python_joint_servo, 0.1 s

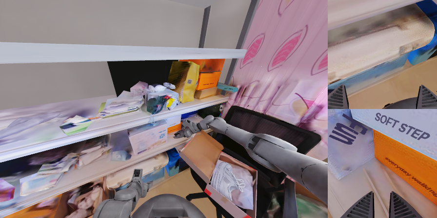R joints -2 -35 -58 -55 24 -10 54, 646 -76 256, 25 69 -68, 94 -34 0, 27. L joints 91 -4 9 -138 3 66 7, 328 169 153, 53 0 -85, -1 -100 0, 119. Base. Camera 43 26 891, 86 0 -50, 0 -100 0
right.servo_j([-0.040, -0.607, -1.006, -0.956, 0.427, -0.177, 0.943])
right.gripper.move(0.027)
left.servo_j([1.580, -0.065, 0.165, -2.409, 0.058, 1.151, 0.123])
left.gripper.move(0.119)
base.move(0.000, 0.000, 0.000)

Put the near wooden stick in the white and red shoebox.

right.servo_j([-0.040, -0.603, -1.010, -0.949, 0.423, -0.176, 0.943])
